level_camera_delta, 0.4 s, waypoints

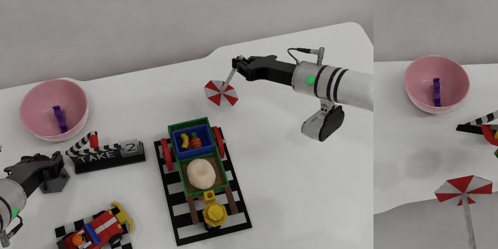R 106 632 473, -72 42 55, -69 -36 -63, 8. L -249 631 260, 6 71 71, 99 -14 6, 31. Camera 804, 0 89 46, 100 0 0

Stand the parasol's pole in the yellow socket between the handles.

R475474480468506538492 L553477496529502482499
